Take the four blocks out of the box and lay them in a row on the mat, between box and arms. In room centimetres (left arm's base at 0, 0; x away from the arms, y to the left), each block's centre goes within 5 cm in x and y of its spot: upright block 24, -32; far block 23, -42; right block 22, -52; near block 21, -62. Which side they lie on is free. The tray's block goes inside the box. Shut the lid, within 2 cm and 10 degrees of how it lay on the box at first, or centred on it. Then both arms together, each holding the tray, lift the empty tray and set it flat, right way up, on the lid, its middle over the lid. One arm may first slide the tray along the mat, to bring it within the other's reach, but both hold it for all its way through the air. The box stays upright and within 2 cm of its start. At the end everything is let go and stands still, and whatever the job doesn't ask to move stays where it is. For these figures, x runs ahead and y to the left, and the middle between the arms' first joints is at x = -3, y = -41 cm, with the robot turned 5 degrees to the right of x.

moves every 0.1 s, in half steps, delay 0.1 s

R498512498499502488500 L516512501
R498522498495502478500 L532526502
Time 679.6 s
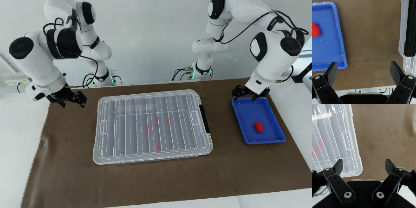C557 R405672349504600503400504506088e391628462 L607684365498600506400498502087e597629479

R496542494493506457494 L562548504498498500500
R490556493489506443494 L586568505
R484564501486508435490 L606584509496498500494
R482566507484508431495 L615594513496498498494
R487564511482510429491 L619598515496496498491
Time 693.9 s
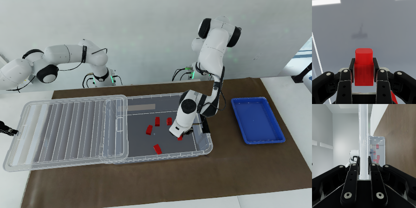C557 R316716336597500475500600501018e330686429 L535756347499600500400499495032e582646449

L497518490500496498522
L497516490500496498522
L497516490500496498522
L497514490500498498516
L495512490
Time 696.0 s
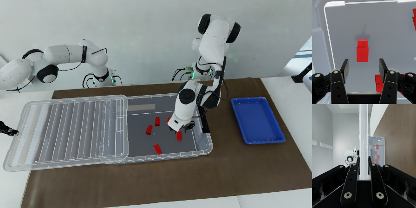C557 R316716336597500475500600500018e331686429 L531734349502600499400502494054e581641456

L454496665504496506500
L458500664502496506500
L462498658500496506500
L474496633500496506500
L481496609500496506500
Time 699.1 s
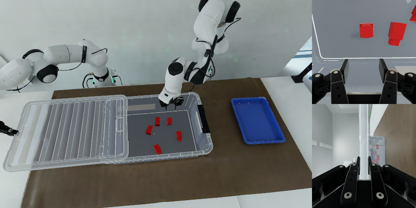C557 R316716336597500475500600501018e331686429 L521733383499600500400499491054e583630479

hold
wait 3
L501512484
L498524466
L497544444
L497562424
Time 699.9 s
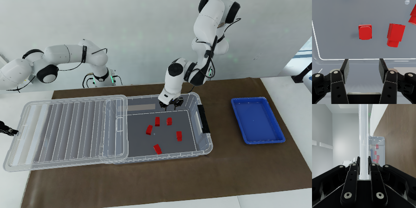C557 R316716336597500475500600501018e330686429 L520735381499600501400499491054e582632476

L498576430
L501582444
L502576464
L505566478496502494500
L507550484494500494500
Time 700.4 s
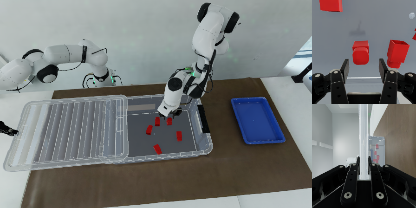C557 R316716336597500475500600501018e330686429 L518749374497600503400498491054e580636465

L509542487492500494500
L509526489492500496500
L511516491492498494500
L512508493492498494460
L512504493492498494460
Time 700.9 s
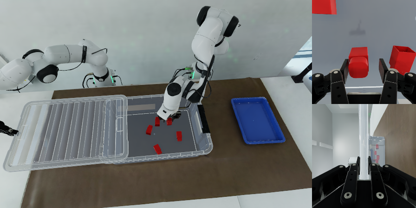C557 R316716336597500475500600501018e330686429 L518754373497600503400498492053e580638461

L512502493492498494460
L512502495492498494463
L510502497494498496470
L508504502496500496470
L508504502498500498470
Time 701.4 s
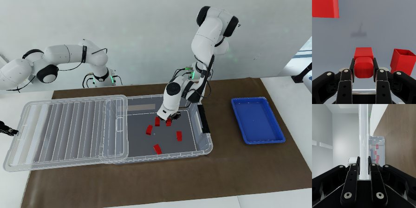C557 R316716336597500475500600501018e330686429 L519754372499600501400499491030e580638461

L508502504
L508504504
L508504504
L508504504
L508478504
L508454504
L508410506
L505368508
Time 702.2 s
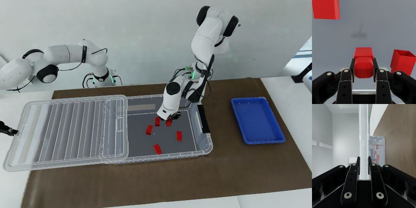C557 R316716336597500475500600501018e330686429 L519752371500600500400500491030e580637464

L505338516
L501326524
L496328540
L493334550506502506490
L491344556506504506490
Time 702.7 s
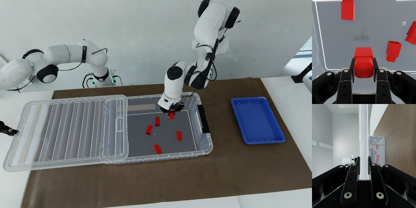C557 R316716336597500475500600501018e330686429 L522724372503600497401502489030e582632473

L488350557508506506490
L487376551508506506490
L485398543508506506490
L484436533508506506490
L482464525508506506490
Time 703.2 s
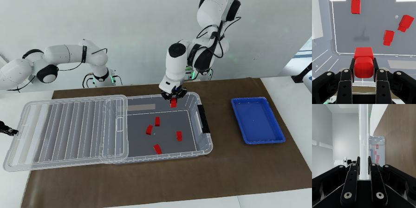C557 R316716336597500475500600501018e330686429 L523703378503600497401503488030e584630482

L483482523509506509490
L483488521509506509490
L483488521510506507490
L485488519508506506490
L487488515506506506490
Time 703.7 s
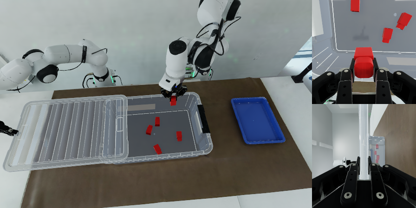C557 R316716336597500475500600501018e330686429 L522702380502600499401502489030e584629482

L491490509504504504490
L498494504
hold
hold
hold
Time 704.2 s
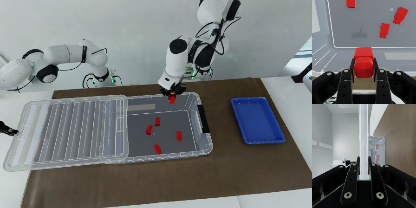C557 R316716336597500475500600501018e330686429 L520700381500600500400500491030e584629482

hold
hold
hold
L502502526
L505502550
L512502593
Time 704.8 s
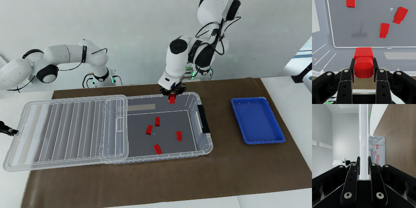C557 R316716336597500475500600501018e330686429 L520700382499600501400500491030e584629485

L520500627
L529498652
L534498664494498498490
L536502669494498498490
L536508667494498498490
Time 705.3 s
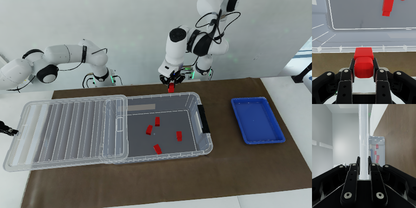C557 R316716336597500475500600501018e330686429 L521700406500600503400500492030e588628503

L533540648494496500490
L530570630494496500490
L525610586494494500490
L517638547492494502490
L511652519494494502490
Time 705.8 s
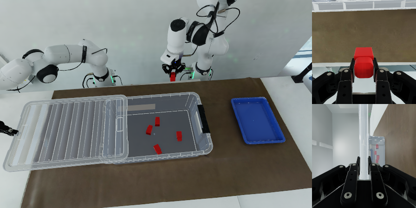C557 R316716336597500475500600501018e330686429 L525712428501600502400501493030e593630522

L505656508496496502490
L500646504
L494638502
L488622499
L486608499
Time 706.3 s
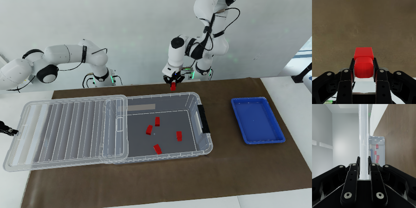C557 R316716336597500475500600501018e330686429 L527738429501600500400501493030e592629520

L486590499
L486578499
L488560497
L488550495
L490532495
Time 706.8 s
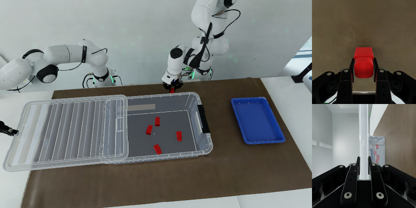C557 R316716336597500475500600501018e330686429 L527752429501600502400501492030e589628512

L490520495
L492510496496498502524
L492506496496498502524
L492506496496498502524
L494506498498498500516
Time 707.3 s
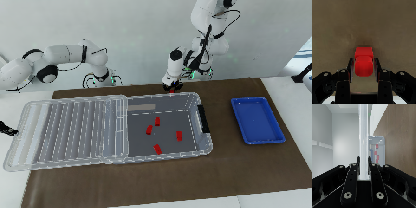C557 R316716336597500475500600501018e330686429 L526754429500600501400500492050e588628510

L494506500
L496504500
L498504500
hold
hold
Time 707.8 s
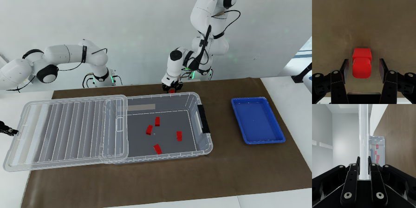C557 R316716336597500475500600501018e330686429 L526754429500600501400500491054e588628510

hold
hold
hold
L500470498
L500442498
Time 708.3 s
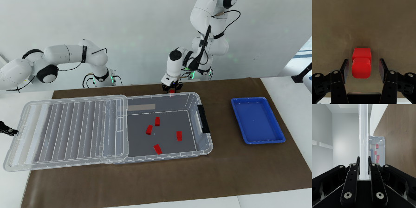C557 R316716336597500475500600501018e330686429 L526754429500600500400500491054e588628511

L502396498
L506358502498498500500
L510328505496496500500
L513316509494494500500
L512318503494494500500
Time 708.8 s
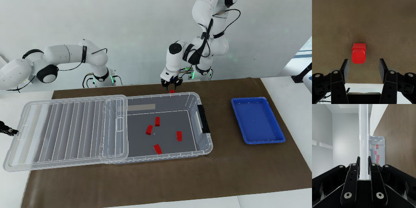C557 R316716336597500475500600501018e330686429 L524734427500600501401500489054e591629516

L508326495494492500500
L497368452494488498500
L487408411496486498500
L478452374498484498506
L465484354502484498506
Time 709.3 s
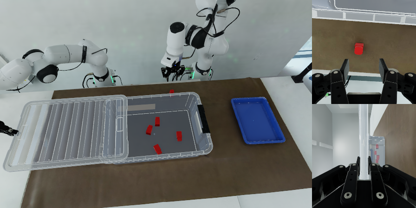C557 R316716336597500475500600501018e330686429 L523709417500600493402499482054e591629517

L454502343504484496508
L444508338504486498500
L442506338502486500505
L442500338502486502500
L444498340500486502505
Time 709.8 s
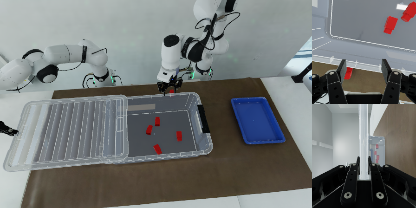C557 R316716336597500475500600501018e330686429 L517710389503600492404501471065e584629491

L446498342500486502500
L447520352500486500500
L447540360502488500500
L446570374504490500500
L445588384504492500500
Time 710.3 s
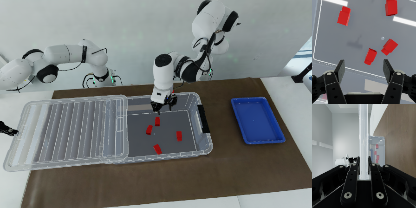C557 R316716336597500475500600501018e330686429 L508716361505599488407500463067e578638464

L447598392504492500500
L450598395502492500500
L458578409500494502500
L465558422500494502500
L477524448
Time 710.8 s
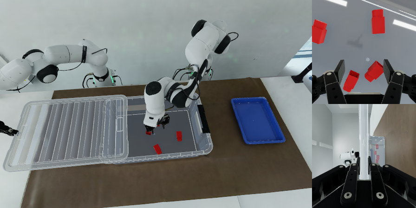C557 R316716336597500475500600501018e330686429 L500737344506599489409501458067e571652446

L490498467
L499482484
L506476492
L508478498
L510482501
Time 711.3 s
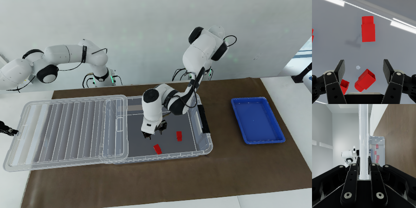C557 R316716336597500475500600501018e330686429 L498738340504599489410499457067e569658441

L508486500
L506492500
L504496502
hold
hold
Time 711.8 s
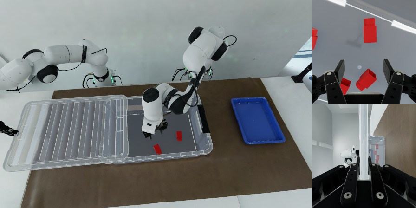C557 R316716336597500475500600501018e330686429 L499737340505599489410500456067e569658441

hold
L503514484
L504526466
L506550440
L501570420
L497586426
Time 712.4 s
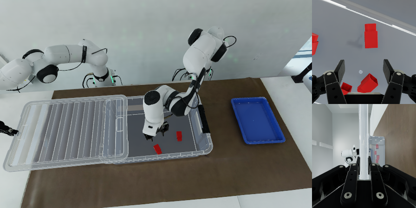C557 R316716336597500475500600501018e330686429 L501740335506599489410501457067e568662439

L494594437
L493586457
L492574469
L492558475
L493548478
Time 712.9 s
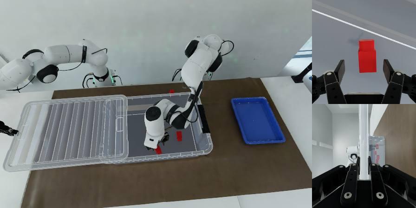C557 R316716336597500475500600501018e330686429 L501756329506599491410502457067e565673433

L493530482
L495518484
L493510484496500502460
L495506484496500502460
L495506486496500502460
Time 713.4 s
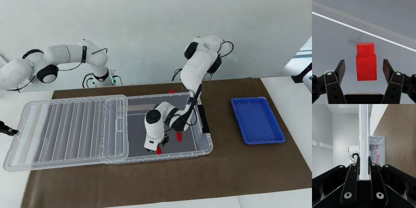C557 R316716336597500475500600501018e330686429 L501758328506599491410502457050e565675432

L495508486496500502460
L495508488498500502465
L497510492498500502468
L496508496500500502468
L498508498500500502468
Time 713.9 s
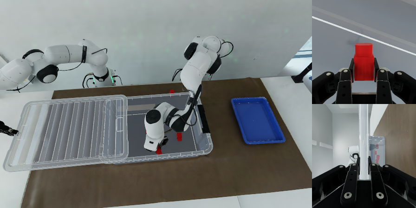C557 R316716336597500475500600501018e330686429 L501758326506599489410500457032e564675432

L498508500
L498508502
L500508502
L500508502
L498484506
L498458508
L495416524
L494378540
L500354572
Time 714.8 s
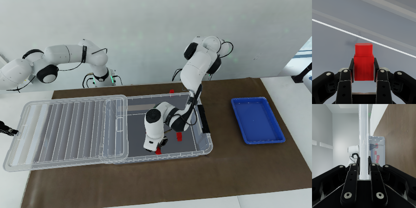C557 R316716336597500475500600501018e330686429 L499754326504599487410499457032e565672433

L504344598
L510350623506500498490
L515360641508498498490
L523370650508496498490
L527376652508494498490
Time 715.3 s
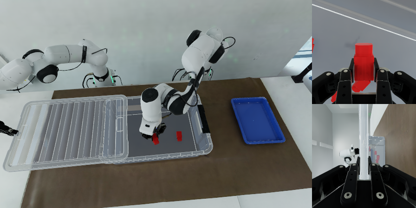C557 R316716336597500475500600501018e330686429 L496728338504599486408498460032e567658443

L531382650508494498490
L531386648508494498490
L530408630506494498490
L527426612506494498490
L527458584506494500490
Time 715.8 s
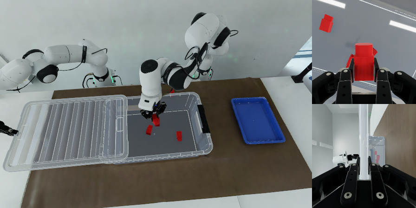C557 R316716336597500475500600501018e330686429 L497708356505599486408499460032e572644455

L524480564508494500490
L521494547508494500490
L517498541508494500490
L515494541508494502490
L514492539508494502490
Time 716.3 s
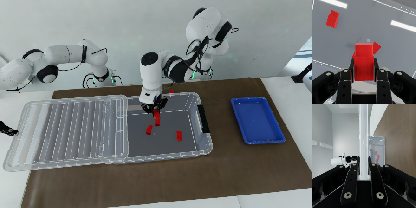C557 R316716336597500475500600501018e330686429 L498707360505599487409500459032e573641460

L516490535506496500490
L514490527
L509494519
L503498508
hold
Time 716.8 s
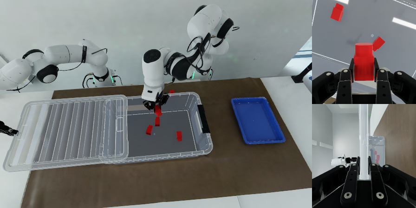C557 R316716336597500475500600501018e330686429 L500705364506599489410501457032e575639462

L496504496
L496504494
L494502494
L494502494
L494502494
L494502494
L494502494
L494502494
L494502494
L494502494
L494500494
L494498496
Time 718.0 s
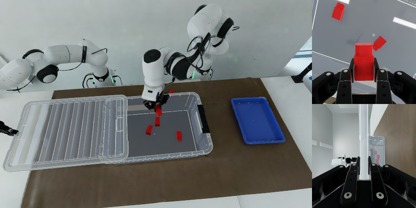C557 R316716336597500475500600501018e330686429 L500706364506599490410501457032e575639462

L496498496
hold
hold
hold
hold
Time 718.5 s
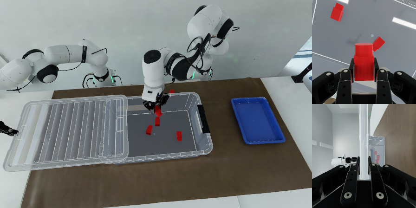C557 R316716336597500475500600501018e330686429 L500706364505599490410500457032e575639462

L500500528
L501500554
L504500596
L514498633
L524494660496496498490
L535492675494496496490
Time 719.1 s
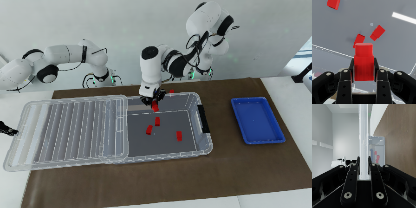C557 R316716336597500475500600501018e330686429 L495706377503600492409500459032e576635470

L543496677492496496490
L545500675492494496490
L545504671492494496490
L546506667492494496490
L543532653492494498490
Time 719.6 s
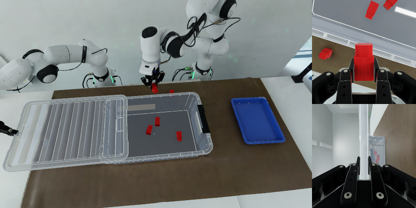C557 R316716336597500475500600501018e330686429 L496705408504600492408501460032e582629492

L541558639492494498490
L540600597492494500490
L538632560494494500490
L536652528496494500490
L533660512496494500490
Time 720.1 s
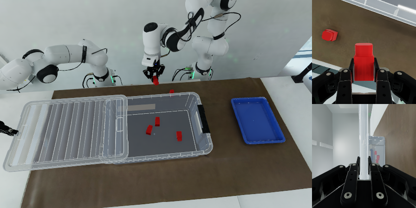C557 R316716336597500475500600501018e330686429 L497721426504599490408500460032e585628505

L528654506498494498490
L522648501
L518630495
L517614491
L517594491
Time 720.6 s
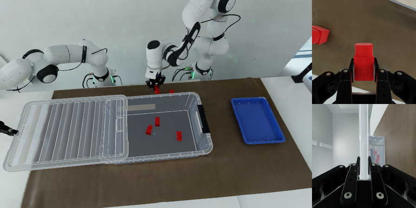C557 R316716336597500475500600501018e330686429 L499746428504600491409500458032e582628498

L517580491
L516564493494500498490
L516552493494500498490
L518534495494500496490
L518520495494500496490
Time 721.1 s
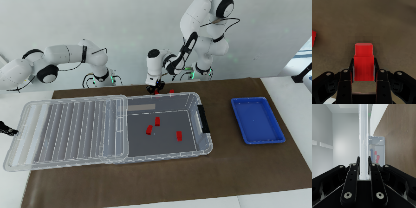C557 R316716336597500475500600501018e330686429 L498758427503600492409500458032e579629490

L518510495494500496522
L518506493494500498522
L518506493494498496522
L520506493494498496516
L518506495494498498500
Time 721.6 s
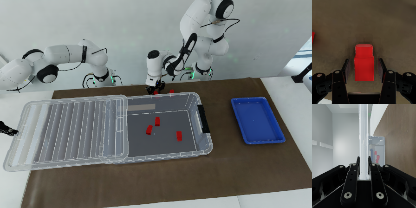C557 R316716336597500475500600501018e330686429 L499758427504599491409500458054e579629489

L514504499
L508500498
L506496500
L504494498
L502494500
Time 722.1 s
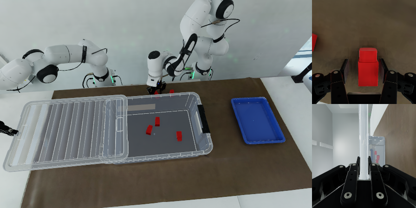C557 R316716336597500475500600501018e330686429 L500760427505599489410500457054e579629490

L504494498
L504494500
L504468500
L502444500
L502402502
L502368506
L497344510506506500500
